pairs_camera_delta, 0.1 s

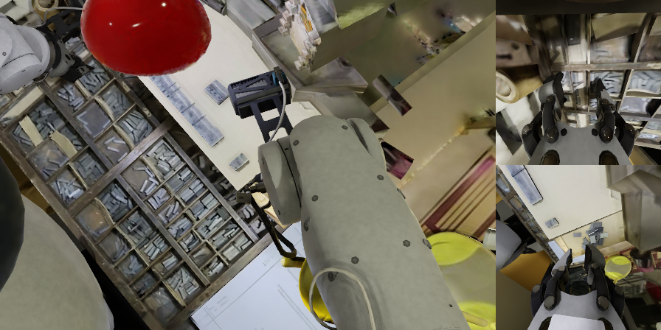R 54 10 789, -5 2 100, 95 -32 6, 23. L -313 -201 1114, 18 -16 97, 59 80 3, 54. Camera 952, 0 -18 -98

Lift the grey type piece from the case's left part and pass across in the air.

R: rotation rx=-0.1 ry=+0.0 rz=+0.0 grip=-1 | L: position x=+5 y=+5 z=-1 rotation rx=+0.0 ry=+0.6 rz=+2.9 grip=-1
